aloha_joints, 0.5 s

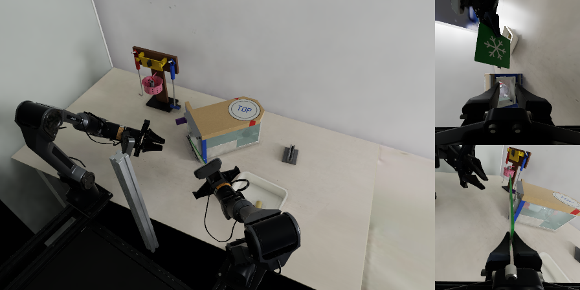R joints 45 63 -9 -2 -23 -14, 202 -93 145, 62 63 -46, 77 -59 23, 3. L joints 10 82 -21 87 -60 43, 236 118 159, 37 -84 -39, -29 29 -91, 29. Camera -352 -370 993, 60 27 -75, 41 -91 0
[0.172, 1.429, -0.364, 1.522, -1.047, 0.758, 0.29, 0.783, 1.092, -0.156, -0.032, -0.403, -0.239, 0.03]

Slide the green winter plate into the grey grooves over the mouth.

[0.172, 1.429, -0.364, 1.522, -1.047, 0.758, 0.30, 0.728, 1.178, -0.119, -0.150, -0.446, -0.004, 0.00]
